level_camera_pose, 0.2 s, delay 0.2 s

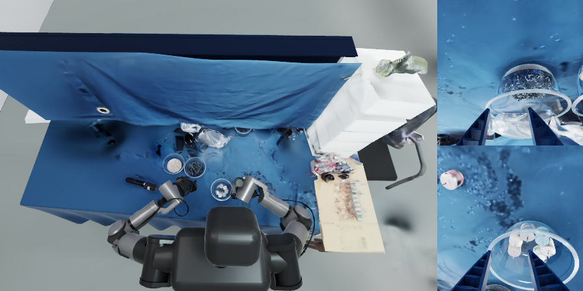R 80 1260 252, -17 96 21, -32 15 -93, 39. L -162 1250 301, 22 87 44, -90 1 44, 40. Camera 1363, 0 92 38, 100 0 0
R520815313483596521468515407039 L460813325522587544410501544040

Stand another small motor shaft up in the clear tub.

R535821308493599509496509400040
